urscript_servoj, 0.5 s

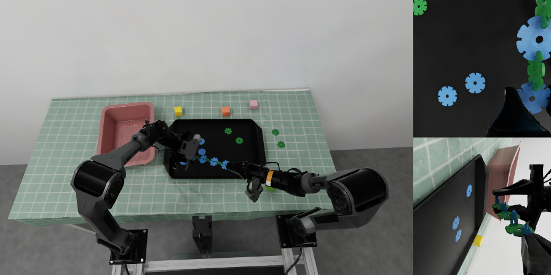R joints 14 86 -7 -52 -61 -87, 206 -81 150, 45 84 -29, -1 33 94, 1. L joints -25 102 -64 -35 49 111, 283 57 94, -2 -45 -89, -91 39 -17, 31. Camera -111 20 932, 49 -3 -87, -8 -100 -1
servoj([0.2482, 1.4984, -0.1245, -0.8989, -1.0628, -1.5168]) # right
rq_move(253) # right
servoj([-0.4449, 1.7783, -1.1200, -0.6116, 0.8524, 1.9294]) # left
rq_move(175) # left

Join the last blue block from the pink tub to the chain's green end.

rq_move(255) # right
servoj([-0.4468, 1.7903, -1.1303, -0.5923, 0.8684, 1.9230]) # left
rq_move(203) # left
